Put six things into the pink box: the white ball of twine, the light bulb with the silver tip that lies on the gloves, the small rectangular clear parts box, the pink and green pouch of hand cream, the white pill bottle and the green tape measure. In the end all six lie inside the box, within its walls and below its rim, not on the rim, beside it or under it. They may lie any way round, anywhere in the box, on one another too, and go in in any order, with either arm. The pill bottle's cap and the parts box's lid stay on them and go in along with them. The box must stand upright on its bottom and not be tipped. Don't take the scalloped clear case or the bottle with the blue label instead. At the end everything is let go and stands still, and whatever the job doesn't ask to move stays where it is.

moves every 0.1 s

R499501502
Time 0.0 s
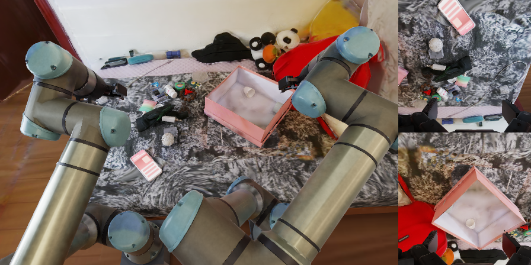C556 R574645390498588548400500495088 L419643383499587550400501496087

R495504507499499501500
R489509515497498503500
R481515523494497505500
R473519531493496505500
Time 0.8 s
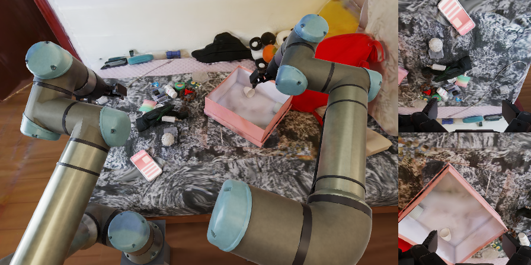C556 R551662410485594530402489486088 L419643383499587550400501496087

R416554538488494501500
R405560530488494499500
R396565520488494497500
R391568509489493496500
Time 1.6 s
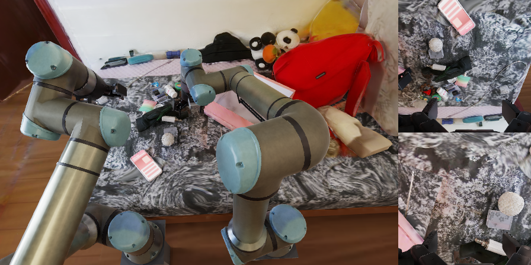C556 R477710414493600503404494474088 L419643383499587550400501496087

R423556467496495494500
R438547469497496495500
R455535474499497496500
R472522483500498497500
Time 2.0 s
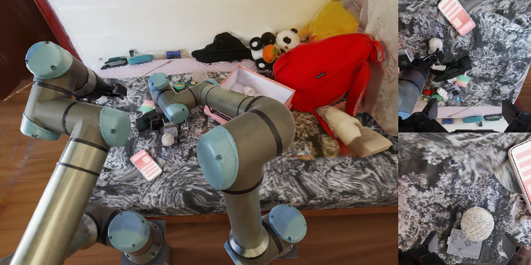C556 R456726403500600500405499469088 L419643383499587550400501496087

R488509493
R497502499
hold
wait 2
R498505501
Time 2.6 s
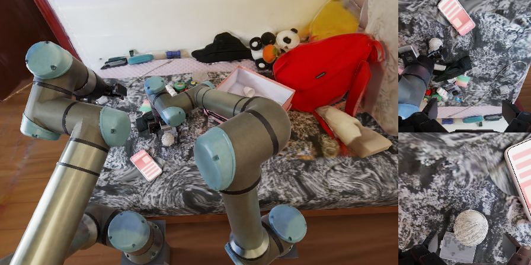C556 R454728401500600500405500469088 L419643383499587550400501496087

R496511501
R496513501
R498514499
R499515499
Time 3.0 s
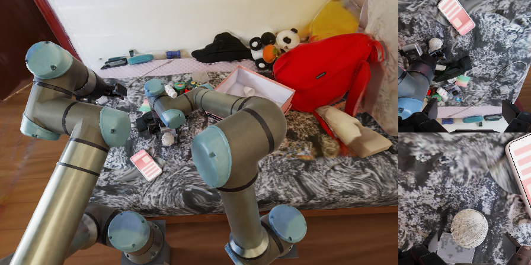C556 R453732402500600500405500469088 L419643383499587550400501496087

R500517499
R500517499
R500517499
R500518499
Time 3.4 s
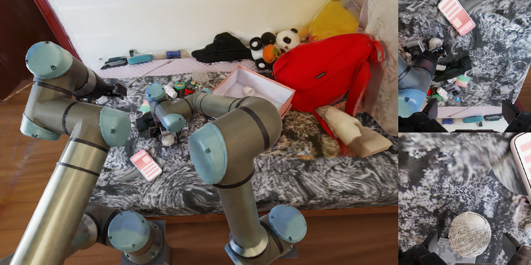C556 R453738402500600500405500469088 L419643383499587550400501496087

R500513499
R501509499
R500506499
R500505499500500500460
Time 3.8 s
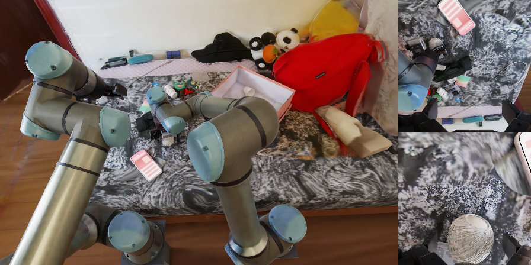C556 R453741402500600500405500469087 L419643383499587550400501496087

R500503499500500500460
R500501499500500500460
R500501499500500500460
R500501499500500500460
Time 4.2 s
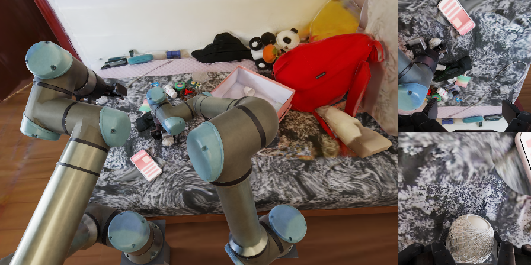C556 R453741402500600500405500469056 L419643383499587550400501496087

R500501499500500500460
R500500499499500500460
R500500499
R500500499
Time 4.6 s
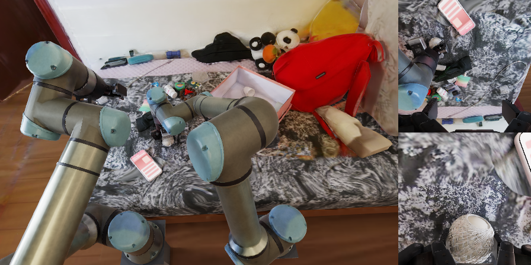C556 R453741401500600500405500469056 L419643383499587550400501496087

R500501501
hold
R500490501
R501479500
R503462502
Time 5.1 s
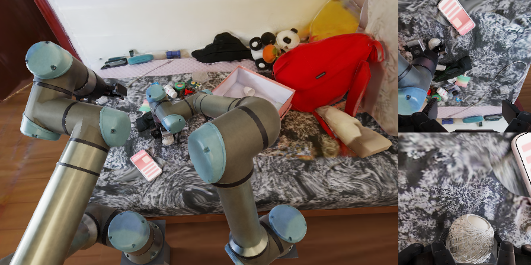C556 R453739401500600499405500469056 L419643383499587550400501496087

R504453505501499500490
R515450515501491500490
R525452522501484500490
R535457530500479500490
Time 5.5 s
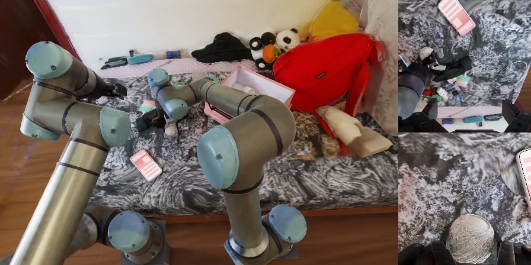C556 R459720407500600500410500457056 L419643383499587550400501496087

R536460531500478500490
R535467530500478500490
R531471526501478501490
R518483516501487501490
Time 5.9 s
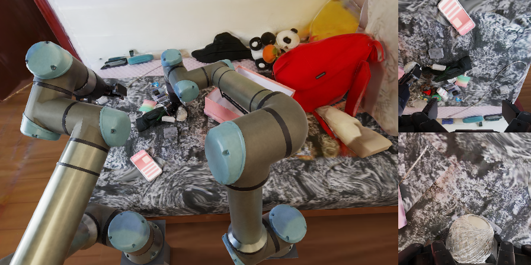C556 R471709417500600500425500434056 L419643383499587550400501496087

R507492507500494500490
hold
hold
hold
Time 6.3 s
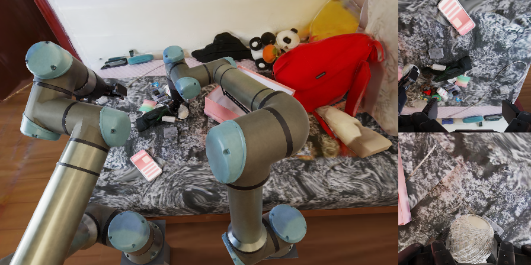C556 R472708418500600500426500432056 L419643383499587550400501496087

hold
R505499509
R520497531500498500490
R544495561500496500490
R570493585500494500490
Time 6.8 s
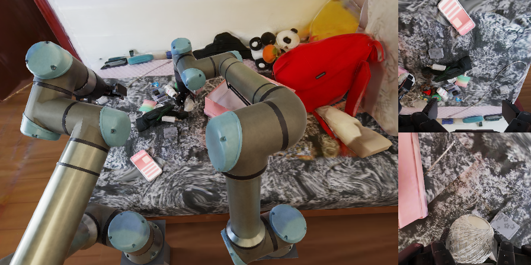C556 R482707432500600500429500430056 L419643383499587550400501496087

R593493596500493500490
R610494596500492500490
R618496587500492500490
R614498571500493500490
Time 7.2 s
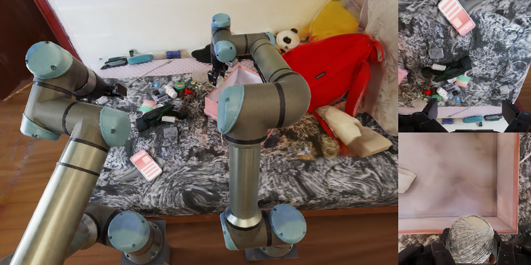C556 R521704466500600500436500423056 L419643383499587550400501496087

R597500551500494500490
R564500530500496500490
R529500513
R507500503
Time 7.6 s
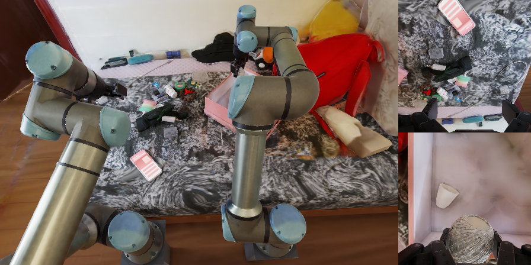C556 R542704477501600500440500420056 L419643383499587550400501496087

hold
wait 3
R500519501
R500558503
R500592501
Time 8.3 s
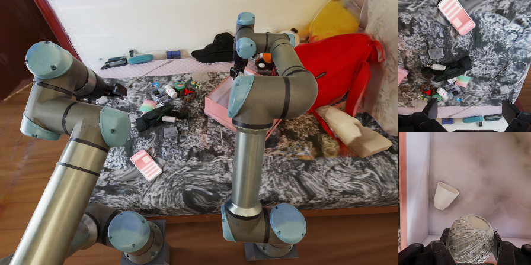C556 R542717478500600500440500420056 L419643383499587550400501496087

R500585497
R500545496
R500512498
hold
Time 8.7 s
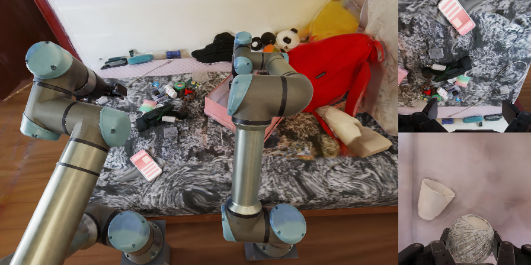C556 R542733477500600500440500420056 L419643383499587550400501496087

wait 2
R500506500
R500512500
R499516500
R499512500
R500509500
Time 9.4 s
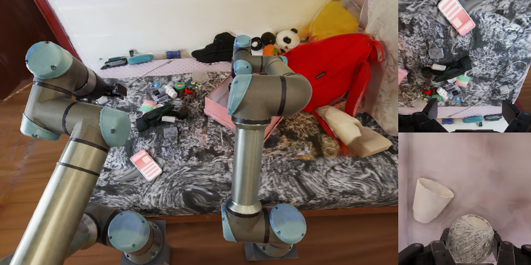C556 R542737477500600500440500420056 L419643383499587550400501496087

R500507500
R500506500500500501514
R499503500500500501511
R500501500500500501511
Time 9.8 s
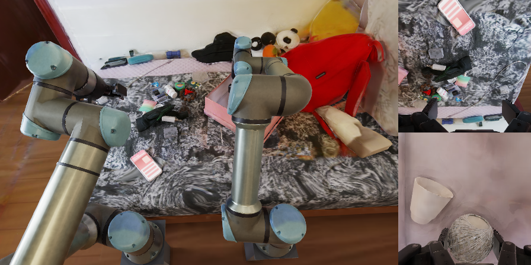C556 R542739477500600500440500420064 L419643383499587550400501496087

R500501500500500500507
hold
hold
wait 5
R500489500
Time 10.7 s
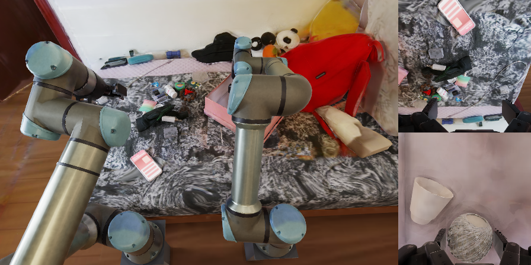C556 R542739477500600500440500420067 L419643383499587550400501496087

R500478500
R499460500
R498450500
R492442496500493500500
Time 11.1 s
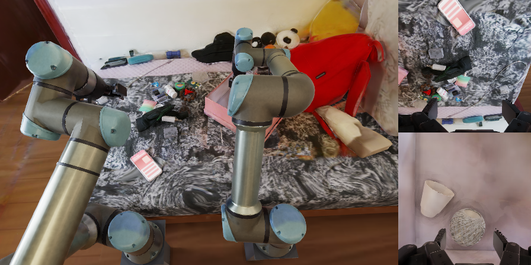C556 R542726476500600499440499420067 L419643383499587550400501496087

R486440492500485500500
R479440486501479500500
R476442484501478500500
R475450483501478500500
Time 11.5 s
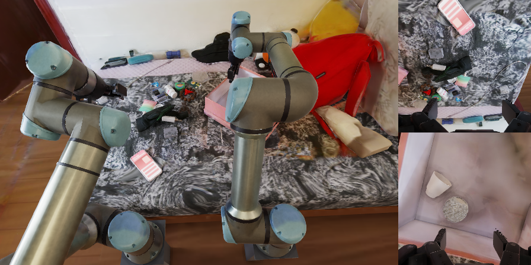C556 R534705471500600499462499408067 L419643383499587550400501496087

R477456485500478500500
R486474491500487500500
R494487497500495500500
R500498500
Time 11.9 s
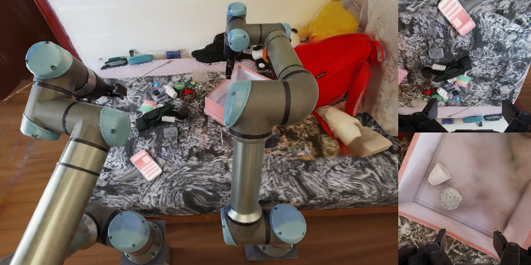C556 R530697468500600499476499403067 L419643383499587550400501496087

R500498500
R500498500
R500498501
R500498500
R500498500
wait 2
R488503497501498500500
R455516485501495500500
R412534467500490500500
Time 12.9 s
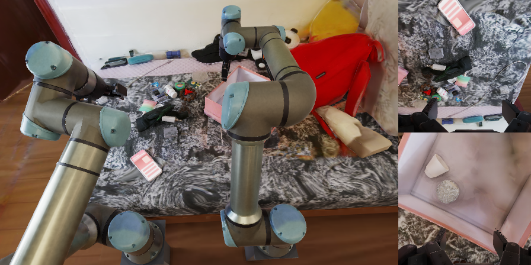C556 R525699467500600500479500402067 L419643383499587550400501496087

R378548443500486500500
R416534457500490500500
R413536444500489500500
R408541428500487500500
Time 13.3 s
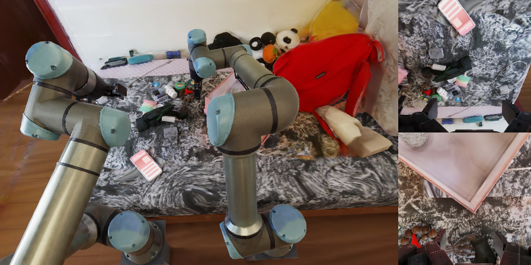C556 R485715445500600499495499400067 L419643383499587550400501496087

R419536434500489500500
R437529437501491500500
R447526439501492500500
R447527436500491500500
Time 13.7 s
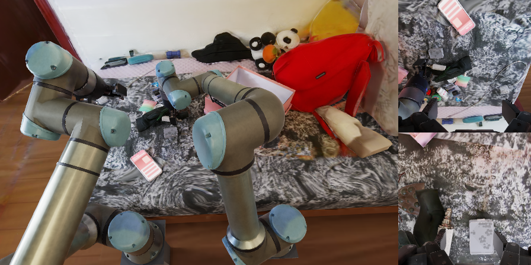C556 R459728419500600500508500400067 L419643383499587550400501496087

R478511472500496500500
R495502494
hold
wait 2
R498506500
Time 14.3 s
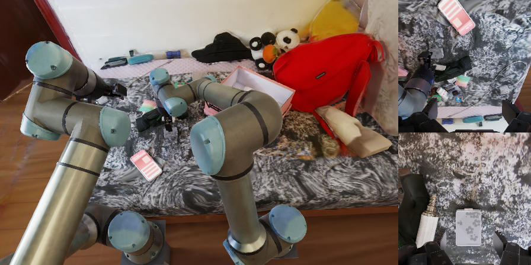C556 R456730415500600500510500401067 L419643383499587550400501496087

R496511500
R496513499
R498514499
R500516499
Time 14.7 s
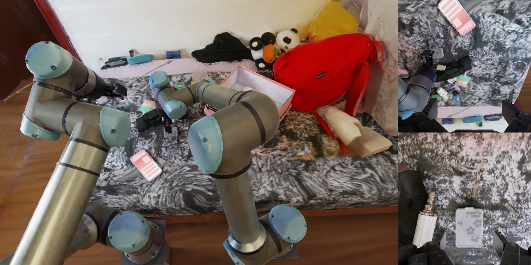C556 R455734415500600500510500401067 L419643383499587550400501496087

R500518500
R500518500
R500518500
R500518499
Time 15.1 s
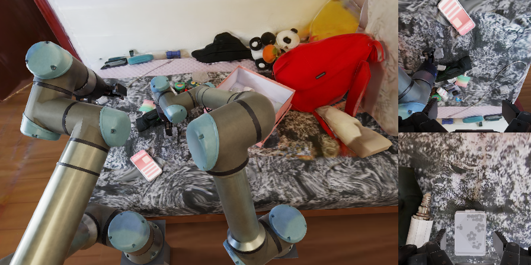C556 R455740415500600500510500401067 L419643383499587550400501496087

R500518499
R500514499
R500510500
R500508500
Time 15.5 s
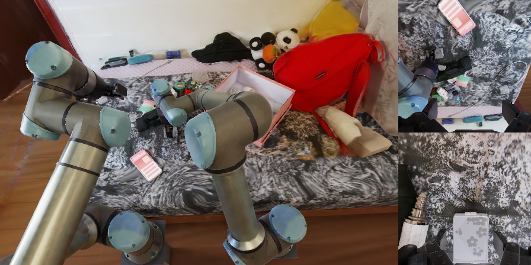C556 R455744415500600500510500401067 L419643383499587550400501496087

R500506500500500500460
R500504499500500500460
R500501499500500500460
R500501500500500500460
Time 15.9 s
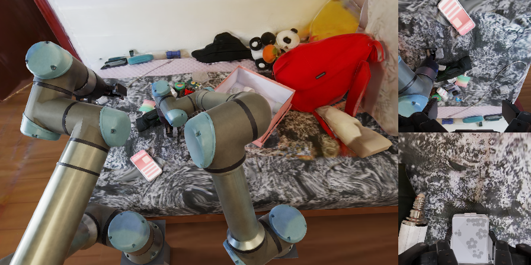C556 R455745415500600500510500401047 L419643383499587550400501496087

R500501499500500500460
R500501499499500500460
R500501499499500500460
hold
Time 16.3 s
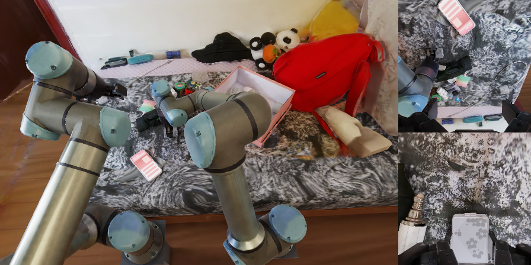C556 R455745415500600500510500401047 L419643383499587550400501496087

hold
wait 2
R500490500
R500479500
R502460502
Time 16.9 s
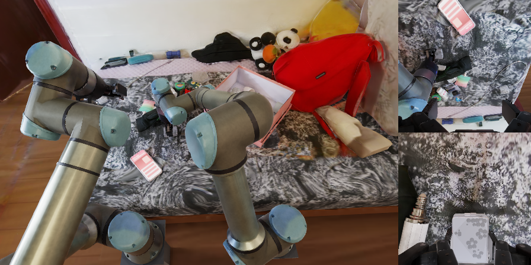C556 R455742415500600499510499401047 L419643383499587550400501496087

R504451504501502500490
R515445510501510500490
R525447516501518500490
R537451522500522500490
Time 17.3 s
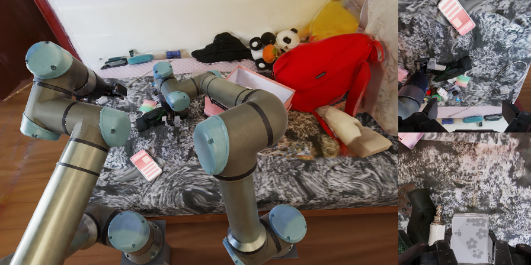C556 R461722419500600500496500400047 L419643383499587550400501496087

R540455524500522500490
R539462523500522500490
R534467521501522500490
R520481512501513500490
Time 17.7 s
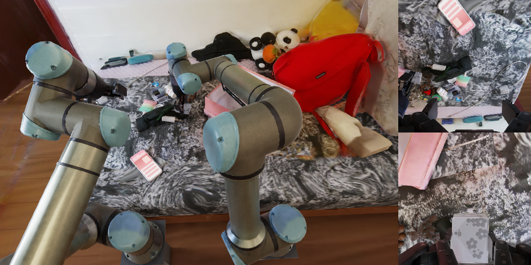C556 R474709427500600500470500405047 L419643383499587550400501496087

R508491505501505500490
hold
hold
hold
R513497511500502500490
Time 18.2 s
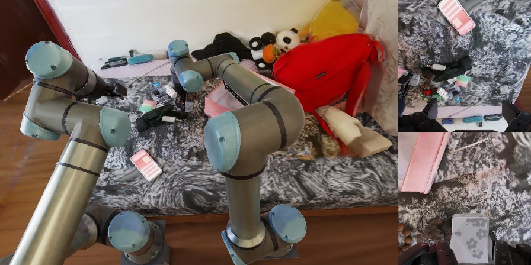C556 R476708428500600500467500405047 L419643383499587550400501496087

R549495538500505500490
R594492568500509500490
R627492578500511500490
R587495550499507500490
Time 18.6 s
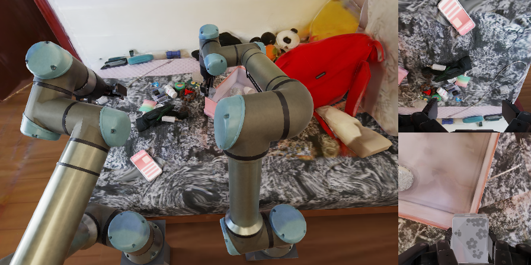C556 R508705449500600500458500409047 L419643383499587550400501496087

R579496536499506500490
R557497524500504500490
R549497520500504500490
R512500505
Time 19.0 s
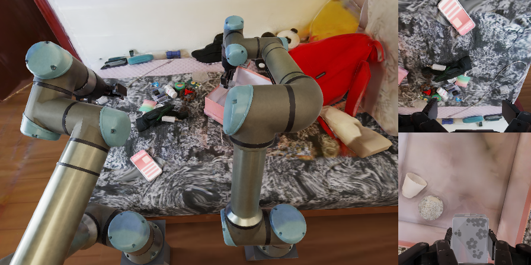C556 R527704458500600500453500412047 L419643383499587550400501496087

hold
hold
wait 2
R500521502
R500566504
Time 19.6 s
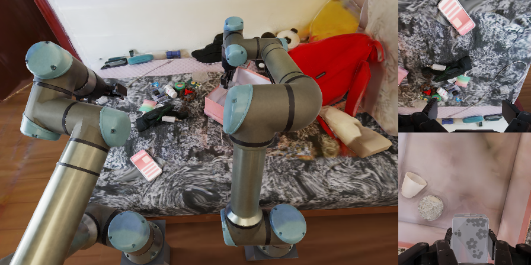C556 R527709459500600500453500412047 L419643383499587550400501496087

R500606501
R500598496
R500552495
R500513498
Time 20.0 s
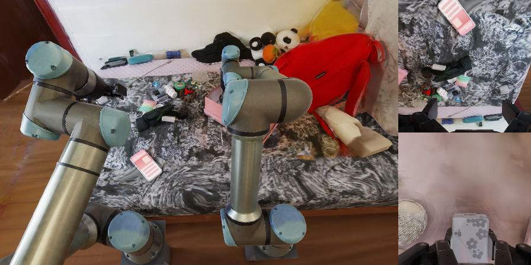C556 R527737458500600500453500412047 L419643383499587550400501496087

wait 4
R500506500
R500512500
R500517499
R500513499
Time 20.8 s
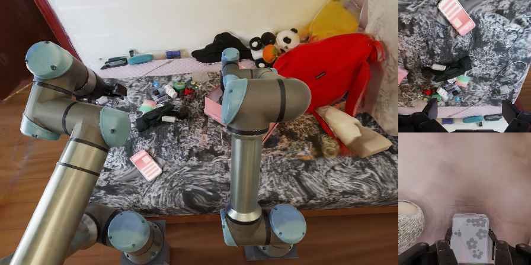C556 R527741458500600500453500412047 L419643383499587550400501496087

R500510499
R500508499
R500506499501500500514
R500503499501500500511
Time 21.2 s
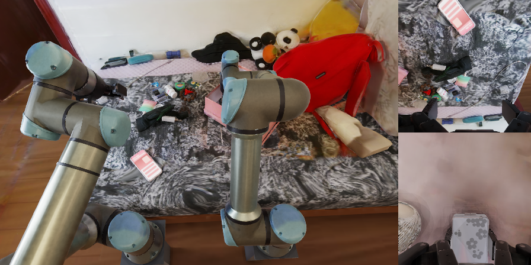C556 R527743458500600500453500412047 L419643383499587550400501496087

R500501499500500500511
R500499500500500500507
hold
hold
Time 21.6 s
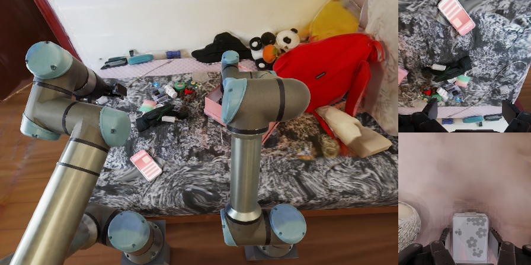C556 R527743458500600500453500412058 L419643383499587550400501496087

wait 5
R500490500
R500479500
R499463500500500500488
R499454500500500500488
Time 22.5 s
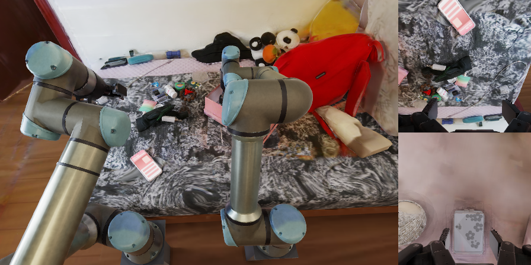C556 R527735458500600500453500412052 L419643383499587550400501496087

R493446498500494500489
R488443497500487500500
R477446493500481500500
R470449491500479500500
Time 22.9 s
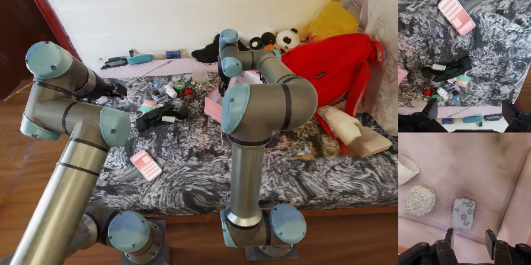C556 R522715456500600500468500405046 L419643383499587550400501496087

R466460489500479500500
R467466490500479500500
R479483494500487500500
R490492498500494500500
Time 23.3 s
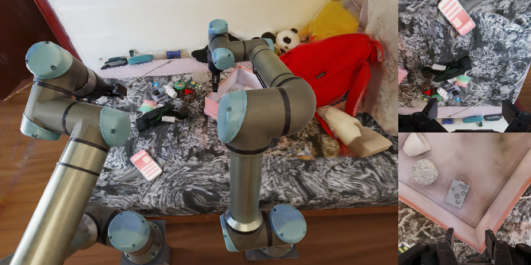C556 R512704453500600500490500401046 L419643383499587550400501496087

hold
hold
R483507498
R440526490
R390548476
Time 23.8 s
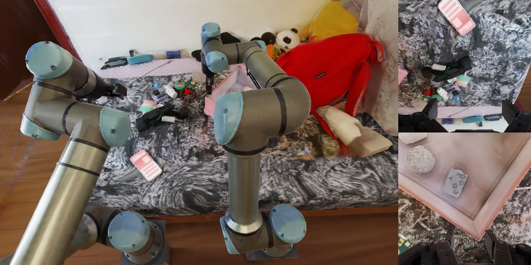C556 R499709450500600500490500401046 L419643383499587550400501496087

R360564457
R408544467
R422539463
R446528471
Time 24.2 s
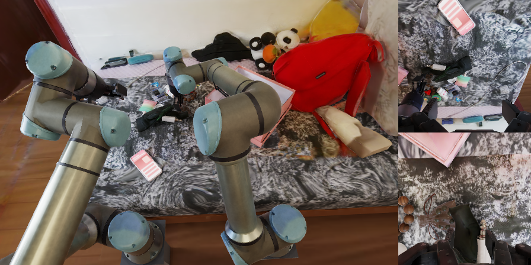C556 R463726437500600500490500401046 L419643383499587550400501496087

R455524475
R490507494
hold
hold
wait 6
